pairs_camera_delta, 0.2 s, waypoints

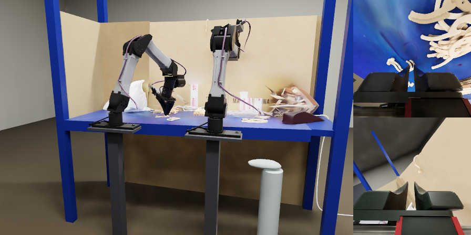R 213 -489 1420, -34 -75 57, 52 36 78, 18. L -60 -26 1417, -26 88 39, 72 -9 69, 12. Camera 268, 0 -98 -19

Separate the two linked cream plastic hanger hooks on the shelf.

R: position x=+0 y=+0 z=+0 rotation rx=-0.1 ry=+0.0 rz=+0.0 grip=+1 | L: position x=-3 y=+14 z=-2 rotation rx=-1.5 ry=-0.3 rz=+1.5 grip=-1
